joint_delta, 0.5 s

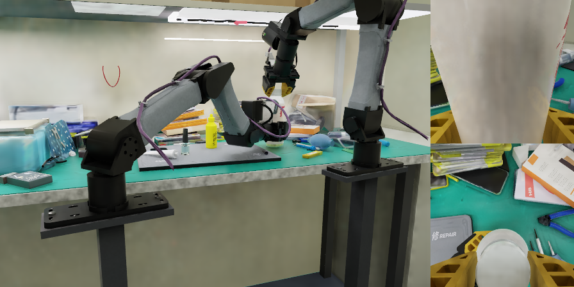R joints 8 85 70 -44 12 19, 372 -297 182, 53 -15 -83, -27 -96 0, 40. L joints -59 159 108 49 1 0, 366 -296 65, 51 -86 -2, -86 -51 0, 58. Camera -582 382 238, 89 -42 -19, -43 -90 -1

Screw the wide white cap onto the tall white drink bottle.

R556586582372635830494 L499504500502501507489
